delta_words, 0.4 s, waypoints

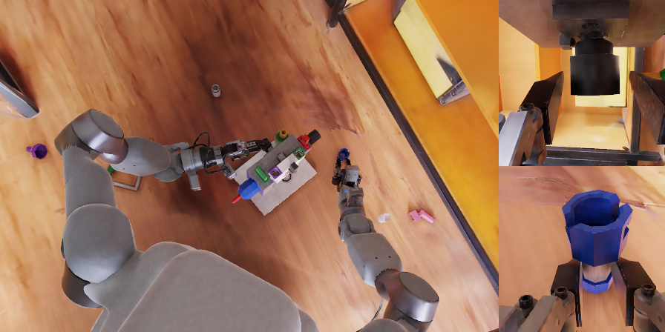R 315 1402 335, 1 50 87, 100 -1 -1, 21. L 44 1208 328, 97 -8 21, 8 100 4, 48. Camera 1427, 0 98 21, 100 0 0

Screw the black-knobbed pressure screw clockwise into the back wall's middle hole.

R right 0 close 21 L right 3 up 4 near 1 tipnear 9 cw 1 tipleft 12 close 1
